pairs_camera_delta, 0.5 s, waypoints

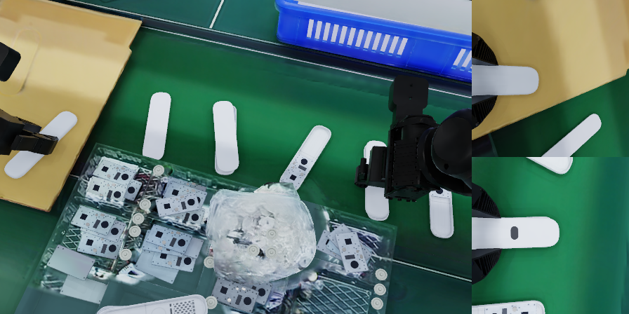R 244 42 873, 5 20 98, 99 12 -7, 36. L -334 -33 876, 28 10 95, 83 47 -29, 36. Camera 762, 0 -52 -85

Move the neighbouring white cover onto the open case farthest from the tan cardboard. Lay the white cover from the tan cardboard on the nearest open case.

R: position x=+2 y=-16 z=-30 rotation rx=-0.5 ry=+0.9 rz=+0.0 grip=-10 | L: position x=+9 y=-20 z=-30 rotation rx=+0.5 ry=+0.4 rz=-3.0 grip=-10
